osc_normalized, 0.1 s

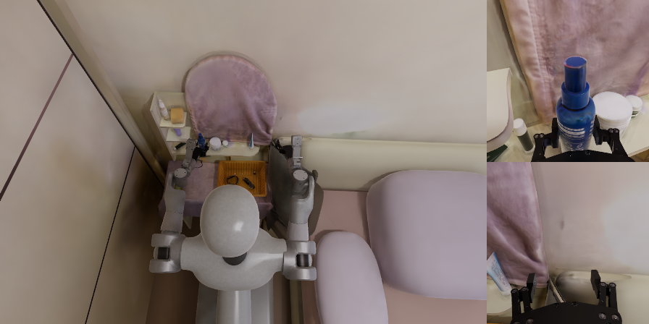R 567 -218 301, 95 14 -29, 15 -99 1, 71. L 614 219 162, 94 -23 -26, -24 -97 1, 41. Camera -139 -28 1381, 47 1 -88, 5 -100 1

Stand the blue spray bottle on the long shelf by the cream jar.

[0.000, 0.000, 0.000, 0.000, 0.000, 0.000, -1.00, 0.000, 0.003, -0.010, 0.000, 0.000, 0.000, 1.00]
